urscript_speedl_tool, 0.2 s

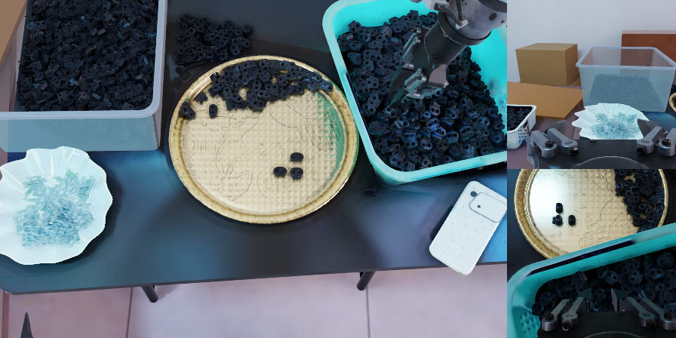R 207 805 497, -29 96 -1, 3 2 100, 26. L -318 771 160, -12 25 96, 99 -2 13, 90. Camera 915, 0 90 43, 100 0 0

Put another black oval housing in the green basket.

speedl(in_tool([0.167, -0.068, -0.063, -0.02, 0.00, 0.00]), a=5) # right
rq_move(177) # right
speedl(in_tool([0.000, 0.000, 0.000, 0.00, 0.00, 0.00]), a=5) # left
rq_move(0) # left
